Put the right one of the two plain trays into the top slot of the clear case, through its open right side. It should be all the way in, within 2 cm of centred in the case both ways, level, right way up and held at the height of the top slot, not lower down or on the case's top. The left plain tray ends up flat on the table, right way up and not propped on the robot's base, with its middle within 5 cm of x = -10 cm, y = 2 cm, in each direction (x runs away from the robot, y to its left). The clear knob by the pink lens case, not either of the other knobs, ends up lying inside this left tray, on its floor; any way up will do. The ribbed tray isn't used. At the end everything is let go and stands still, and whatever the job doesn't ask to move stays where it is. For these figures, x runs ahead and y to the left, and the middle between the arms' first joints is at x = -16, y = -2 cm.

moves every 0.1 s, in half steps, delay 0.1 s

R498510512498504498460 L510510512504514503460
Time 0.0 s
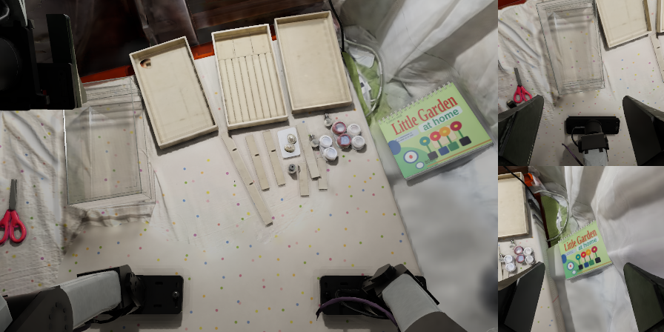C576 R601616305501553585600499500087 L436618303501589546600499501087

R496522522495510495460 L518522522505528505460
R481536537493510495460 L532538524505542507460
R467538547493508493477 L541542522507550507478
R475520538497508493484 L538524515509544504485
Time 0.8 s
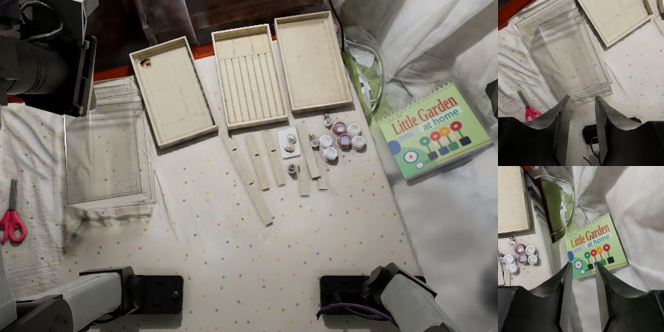C576 R592630314501563578600498501025 L443632306509591540596503472027

R463530546499504496500 L541530509504544501500
R465532545498502498500 L541530508504542501500
R463540548496502499500 L543534508502542500500
R464542550494504499500 L543538510502544500500
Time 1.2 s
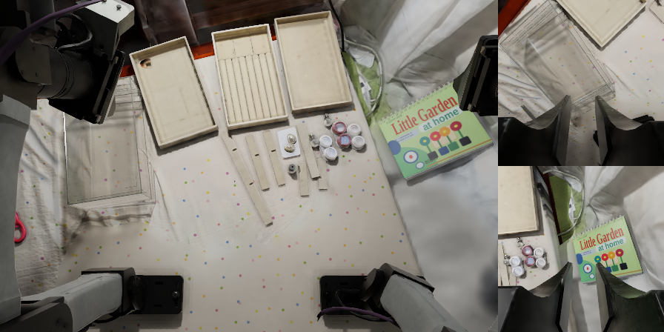C576 R584636319499566575600497504025 L447638307514592537589504455027

R465538548496504499500 L541534509502540498500
R460540550494502499500 L541540509500542498500
R458542549494502499500 L545544512500544500500
R461538546 L543544510498542500500
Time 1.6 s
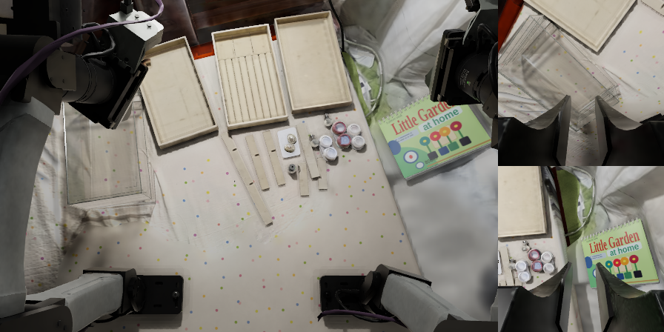C576 R575645326497572570600497507025 L452646308519593533579506438027

R459542547496502499500 L543548510496542499500
R457544549494502499500 L543550510496542499500
R459540547 L541546508496540499500
R457540549494502499500 L544548506496542499500
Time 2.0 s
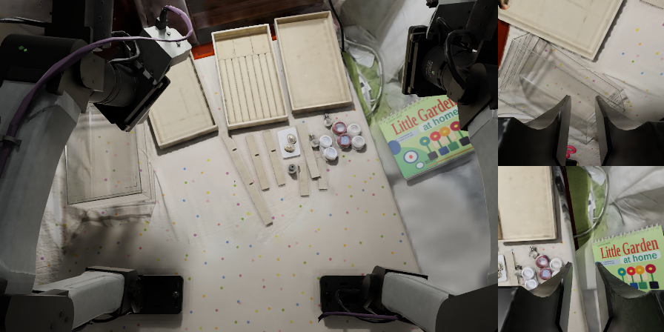C576 R567654331495577564599498510025 L457654309522594526566505425027

R456534551496502499500 L544548506496542497500
R460528550496502499500 L540544505496540497500
R462520552500500498500 L536544501492536499500
R467506549504500499500 L533538498492532499500
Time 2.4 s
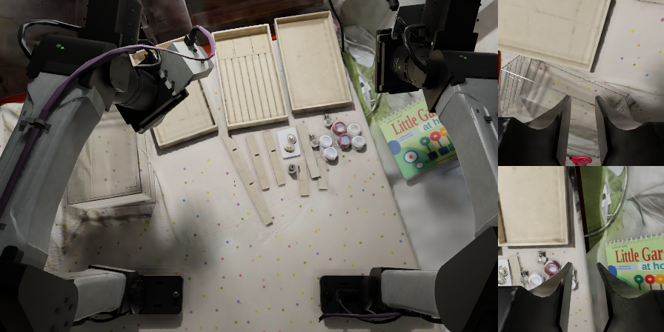C576 R561664334494582557599499512025 L461660311524595520553505415027

R469500547504500499500 L532536494492528497500
R474498544504500499500 L528532491491524496500
R478496541 L524526490492520497500
R482496533506500499500 L524522490492516497500
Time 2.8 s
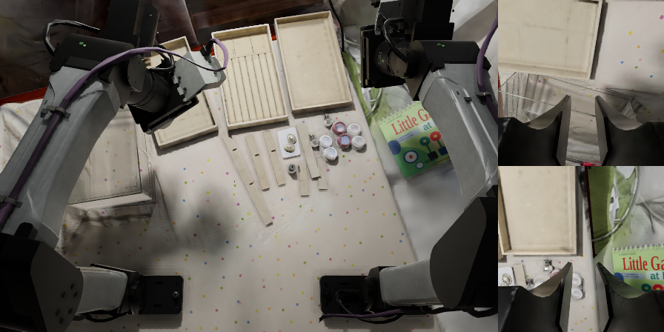C576 R557667338493583555599498514025 L464665311525596516544504410027

R482494533506500499500 L523520488492514497500
R482492533 L521520487491514496500
R481492535506500501500 L519522485491514496500
R482494533 L517522485491514496500
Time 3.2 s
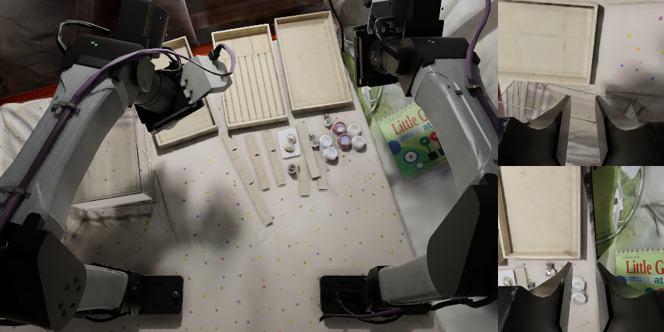C576 R555669339493584554599498516025 L465667311525596514541503409027

R484492532506500501500 L517516485491512496500
R487490528 L517512487491510494500
R489484526506502499500 L515510486493508495500
R489482525506502499500 L513506486493508495500
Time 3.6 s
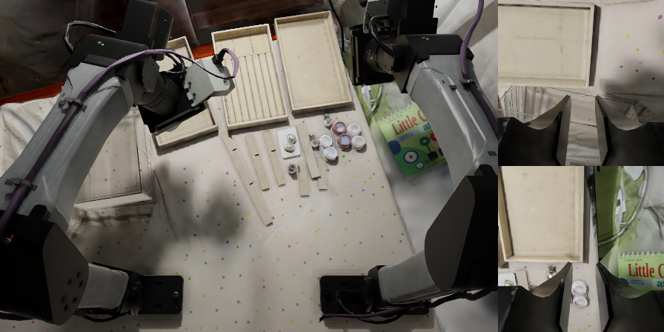C576 R554670340492584553599499516025 L466668311524596512538502408027

R490484523506502499500 L513504486493508495500
R492488521 L513504486493508495500
R495492515 L511504486493506495500
R498494510 L508504489494504497500
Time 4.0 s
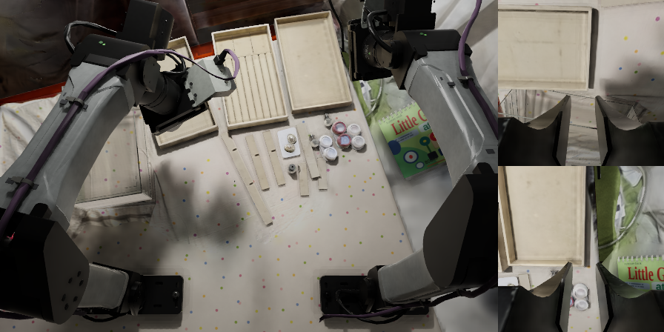C576 R553669342493583555599498516025 L467669311526596512536501407027

R499496506 L504502491
R499496504 L500502490
R499498504 L497502491
L497500493
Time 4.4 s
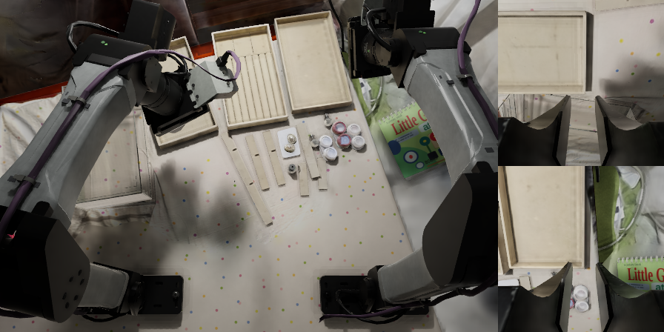C576 R553668342493583555599498515025 L468669310528596510535499406027

L499500496
hold
hold
hold
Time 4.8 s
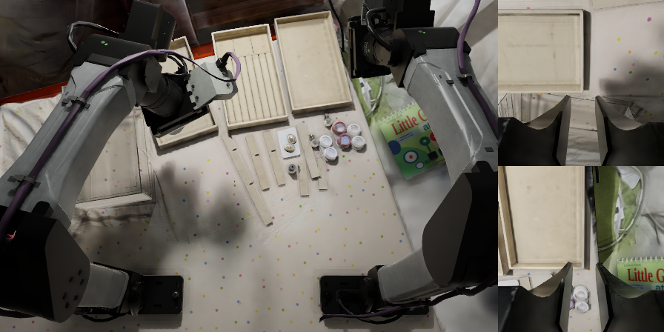C576 R553668343493583556599498515025 L468669310528596509535499406027

hold
R497510526506500501500 L507522520508498499500
R495522550510500502500 L516546537517496497500
R493522548508500501500 L515546539519496497500
R492532553508502503500 L518556538517496497500
R489536559508502503500 L518560538517494497500
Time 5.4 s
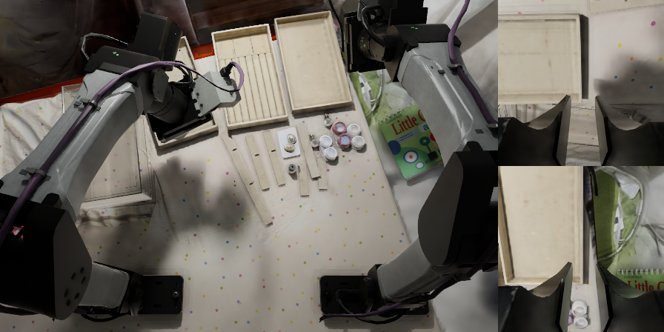C576 R553672348493582557599498515025 L469676310528596509533499406027

R490532557508502501500 L517556531513494498500
R491542549 L513552521508494499500
R491540541 L509540518506494499500
R495536540 L506534513504494501500
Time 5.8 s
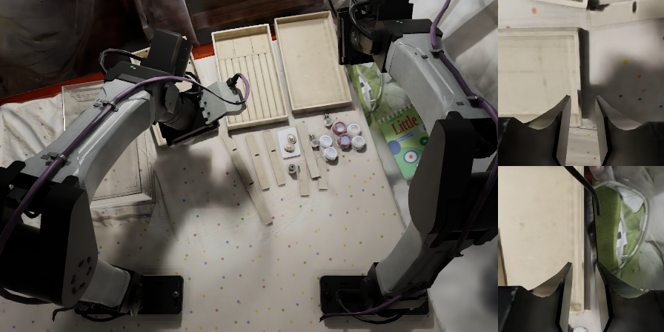C576 R551679356493581558599498514025 L471685310528595509533499406027

R497534526502500500500 L502530511504494501500
R497532514 L500526510504496501500
R499526504500500500500 L498520510504494501500
R500524502 L500518512504494501500
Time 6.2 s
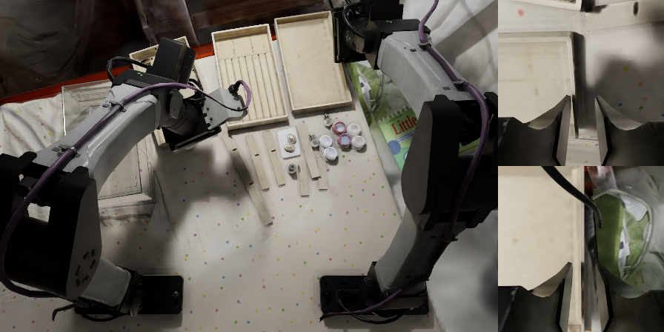C576 R551685360493580559599498514025 L471690309528596507533498405027

R499522496 L499512514506494501500
R499526492496500501500 L499508514506494501500
R500532488494500501500 L499504514506494501500
R501536484492500501500 L499504514506494501500
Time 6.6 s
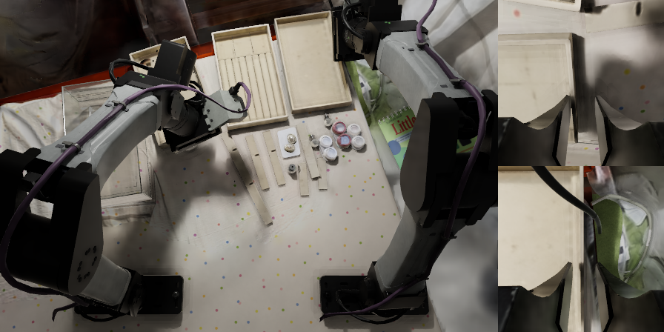C576 R550686362493579560599498514025 L471691309528596507533498405027

R501538482492500501500 L498504512506494501500
R499534482492500501500 L498504512506494501500
R501528482494500501500 L498502510504496501500
R500528480492500501500 L498500510
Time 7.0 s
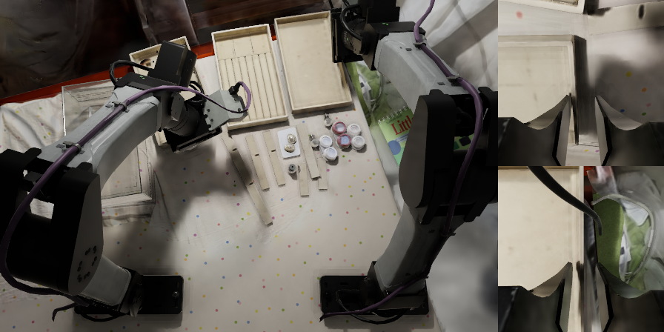C576 R550687362493580560599498514025 L472692309528595509534499406027

R500526480492500501500 L497500508
R500526478492500501500 L497500504
R500526478492500501500 L497498504
R500526480492500501500
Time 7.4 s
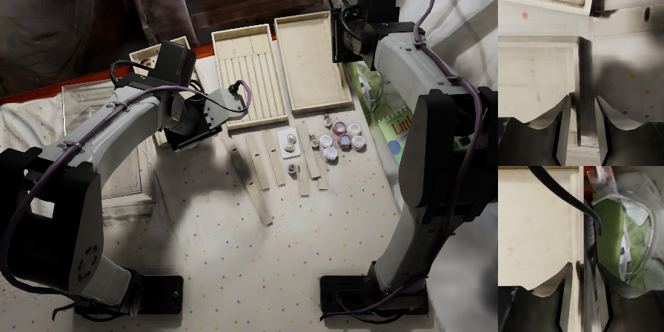C576 R550688361493580559599498514025 L472692310528596510535500406027

R501518486
R499508492
R499502496
hold
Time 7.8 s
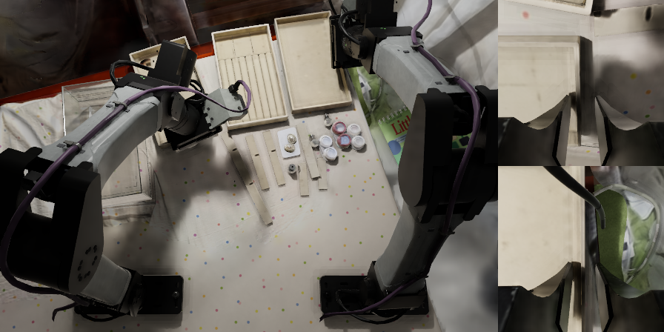C576 R551691360493582557599498514025 L471692310528596510535500406027

hold
hold
R500500498500498500475 L500498502500500500474
R500500498500498500475 L500498502500500500474
R500500498500500500489 L500498502502500500488
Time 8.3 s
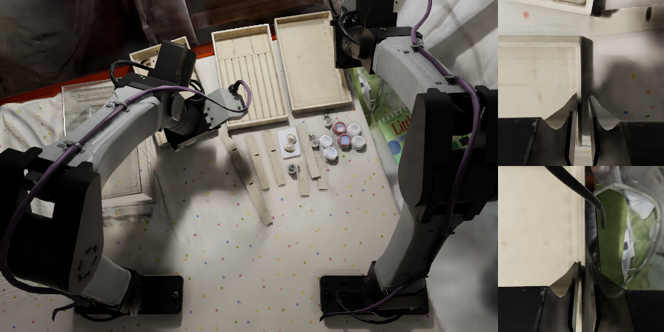C576 R551691359493582557599498514008 L471692310528596510535500406008

L502498502
L502496502
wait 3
R501502494498500500497 L499498496498500502497
R501504492 L496498489496500501497
R502492488494500499497 L496480487495498503497
R503480486494500499497 L499460484493494503497
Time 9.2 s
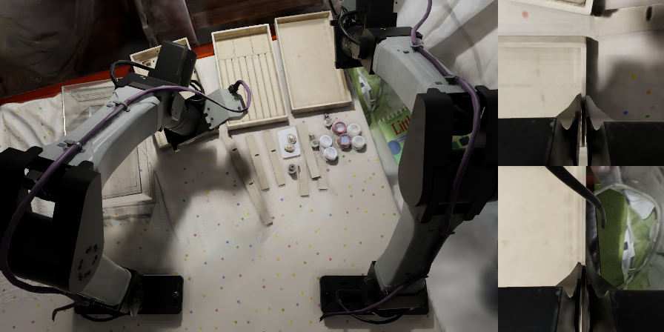C576 R551691359493582557599498514004 L471692310527596510535500406004

R502466488 L512446466496492501497
R502454490 L529436452502490500497
R501448494498500500497 L539446430504490499497
R500444498 L538466413502490500497
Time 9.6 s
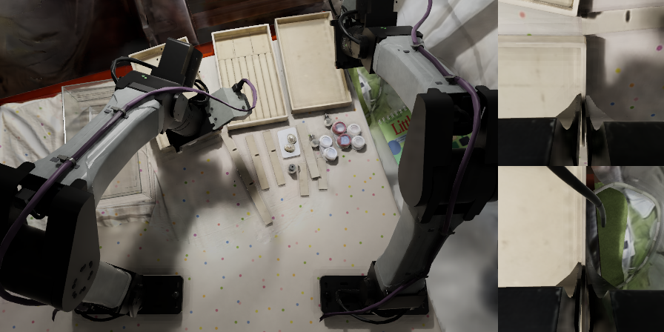C576 R551690359493583556599499514004 L476684306527595513536502407004

R502442500 L529490406496490501497
R496440499504502501497 L523498407495490503497
R492438497506502499497 L518496410495492503497
R489436494508502499497 L515494407498494502497
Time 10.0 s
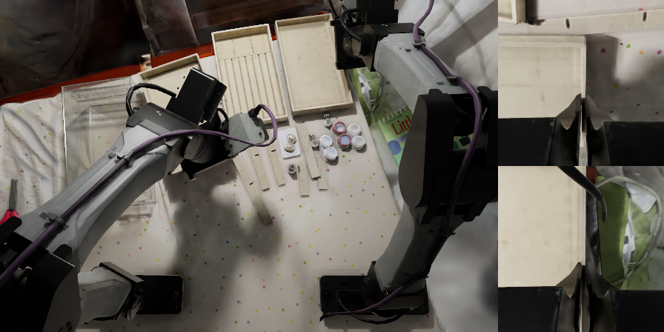C576 R550690357493584554599499514004 L482682291527596511536501407004

R490438498510502500497 L508496436
R488442490508504501497 L502500431498496502497
R487446483508504501497 L501504425497496504497
R484448479506504499497 L503506407497500504497
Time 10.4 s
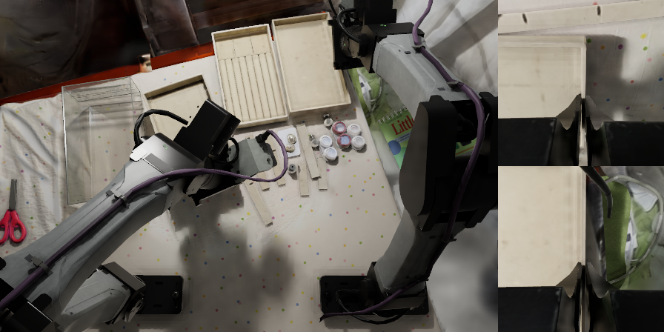C576 R549687356493583555599499515004 L484682282527596511536500407004

R488448488508504499497 L500502433
R486446489508504499497 L498502435497494504497
R483448483508504501497 L497506428499492504497
R478448478508504501497 L502508413499496504497
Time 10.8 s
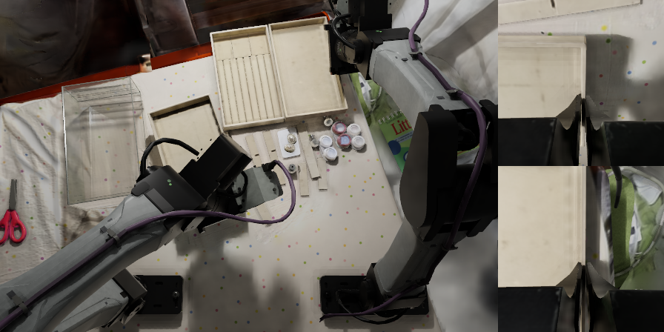C576 R547686352494584554599498514004 L486682271527596510533500406004

R470446476508504501497 L502506409500494502497
R465446479508504503497 L502506411500492502497
R465448479508504503497 L501506415499490504497
R462454477507504505497 L503506417500490502497
